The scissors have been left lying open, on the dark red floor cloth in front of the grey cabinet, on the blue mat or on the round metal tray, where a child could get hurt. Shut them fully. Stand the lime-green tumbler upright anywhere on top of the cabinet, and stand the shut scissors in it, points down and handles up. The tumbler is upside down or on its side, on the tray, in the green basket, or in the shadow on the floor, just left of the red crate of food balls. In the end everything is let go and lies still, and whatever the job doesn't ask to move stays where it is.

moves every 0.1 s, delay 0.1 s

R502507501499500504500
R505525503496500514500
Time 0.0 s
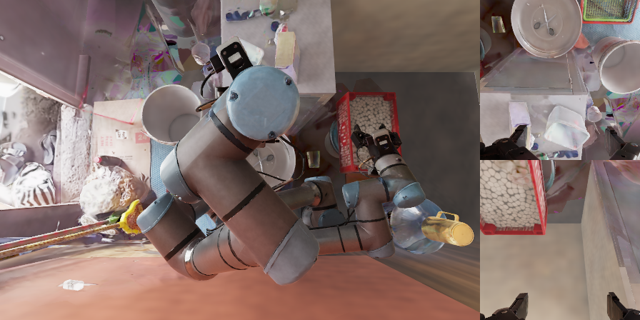C581 R618696313501554584400501501087 L507624310500589546400499501088

R507554506491500528500
R503586509485500544500
R493615509477501557500
R476635506470500565500
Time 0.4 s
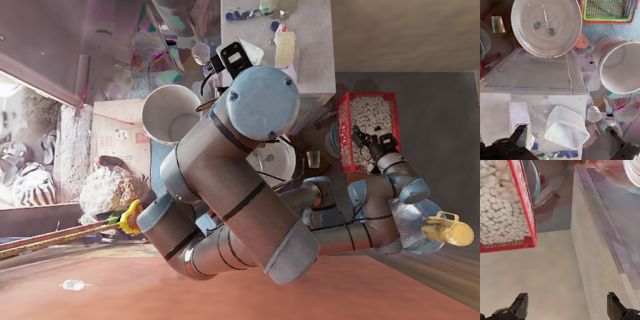C581 R620707315490558581402481502087 L507624310500589546400499501088

R474610503474500552500
R459611497471499552500
R448604490469499549500
R443596485469498545500
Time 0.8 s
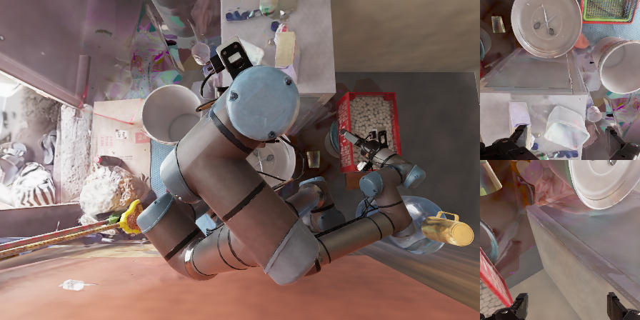C581 R613738316457563565424436512087 L507624310500589546400499501088

R448578485473498537500
R462553487480498525500
R476532491488499515500
R487517495493499508500
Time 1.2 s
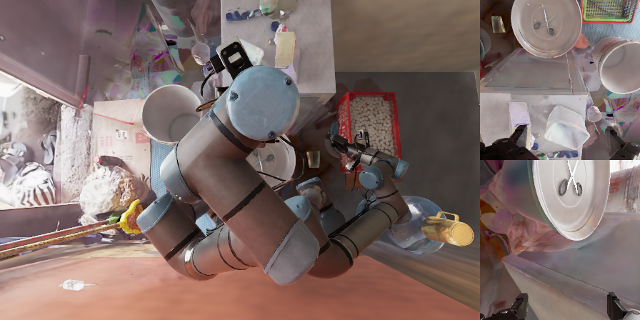C581 R602756313439560551445421527087 L507624310500589546400499501088

R493508497497500504500
R496504498
R498502499
hold
